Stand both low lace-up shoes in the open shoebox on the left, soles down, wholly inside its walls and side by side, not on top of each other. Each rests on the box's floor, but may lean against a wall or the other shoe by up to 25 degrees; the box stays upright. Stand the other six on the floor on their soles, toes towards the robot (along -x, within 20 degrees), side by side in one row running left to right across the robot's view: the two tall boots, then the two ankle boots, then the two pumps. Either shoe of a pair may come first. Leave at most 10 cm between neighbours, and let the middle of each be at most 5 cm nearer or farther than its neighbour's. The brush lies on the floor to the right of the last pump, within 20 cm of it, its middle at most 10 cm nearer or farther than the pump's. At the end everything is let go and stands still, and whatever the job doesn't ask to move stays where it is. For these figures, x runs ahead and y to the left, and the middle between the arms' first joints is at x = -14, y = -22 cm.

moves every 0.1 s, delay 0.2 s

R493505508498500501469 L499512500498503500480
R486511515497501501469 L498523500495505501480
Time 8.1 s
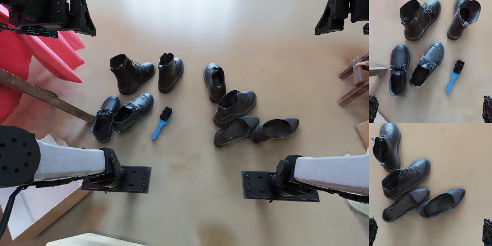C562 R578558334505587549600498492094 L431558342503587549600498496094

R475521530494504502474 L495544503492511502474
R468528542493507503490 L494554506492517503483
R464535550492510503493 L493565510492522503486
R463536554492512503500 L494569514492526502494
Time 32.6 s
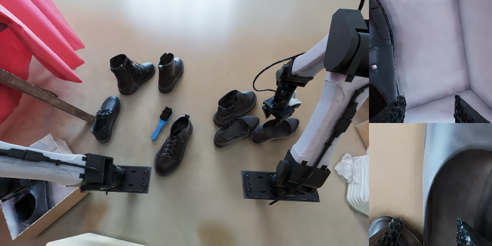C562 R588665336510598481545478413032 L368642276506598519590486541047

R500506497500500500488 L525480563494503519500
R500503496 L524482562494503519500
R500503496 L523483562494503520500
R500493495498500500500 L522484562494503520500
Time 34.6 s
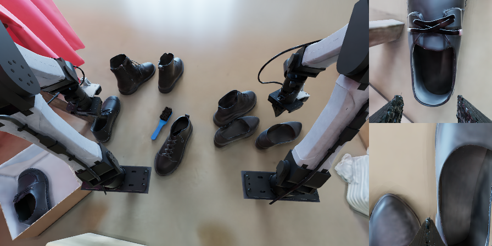C562 R588652335508598481545480413000 L398642335482598509598518495049

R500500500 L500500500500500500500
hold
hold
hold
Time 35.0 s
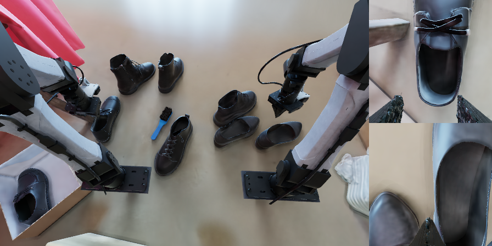C562 R587652335508598480545479413000 L397642335480598508598520496049

R500500498500498500540 L496509501500500500500
R500499495500496499540 L491518501501499501500
R501499493500495499537 L482533504502499502500
R501499491500495499513 L475543507504499504500
R502500494501496499507 L476543512504500504500
R502501498502496498500 L479538515505502505500
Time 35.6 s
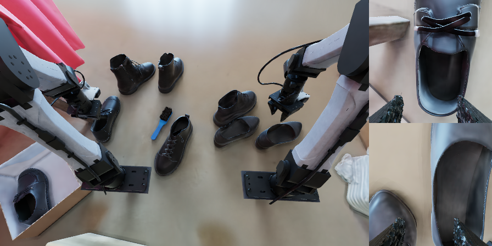C562 R587651333509598480548478415051 L393653334480598507598520500049

R505512502504497498500 L483528516505503504500
R508522506506498497500 L485521514504503504500
R509533504506499497500 L488515510503502503500
R509542500504500498500 L491512508501502502500
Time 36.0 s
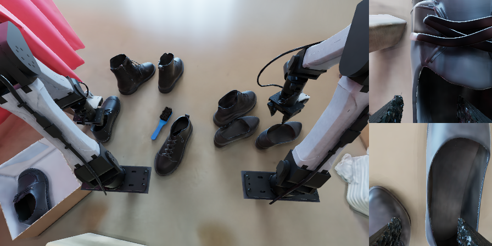C562 R588652332510598482550480416051 L390664335479597508598521500049

R507543494 L492506507
R505540491500500500500 L492502507
R504530493500500500500 L492499507
R504525495500500500500 L492499506
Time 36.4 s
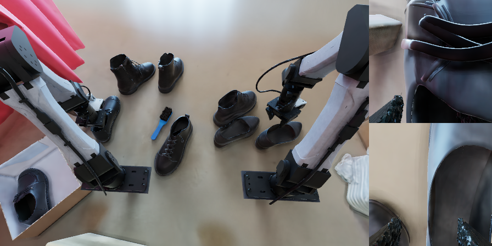C562 R589661330510598482550479416051 L390666336479597508598521500049

R502520495 L493500506
R501517495 L493500506
R501514495 L494500505501501501460
R501514495 L496500503501501501460
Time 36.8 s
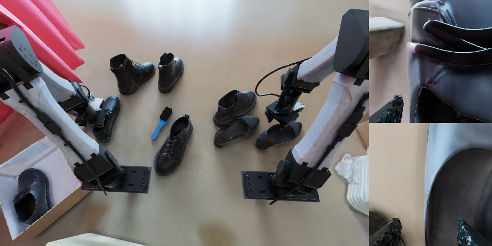C562 R589664330510598482550480416051 L389666336479597509598522499049

R501514494 L498500501500501500470
R501514494 L502501500500501499490
R500511495 L504501499499501499493
R501506499 L504502497499501499494
